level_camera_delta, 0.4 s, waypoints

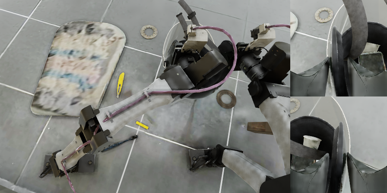R 339 513 341, -13 39 91, 99 8 11, 30. L 137 499 327, -3 35 94, 100 6 0, 31. Camera 728, 2 95 30, 100 -2 0

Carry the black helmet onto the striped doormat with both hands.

R500464505511499500470 L498465502507499494469
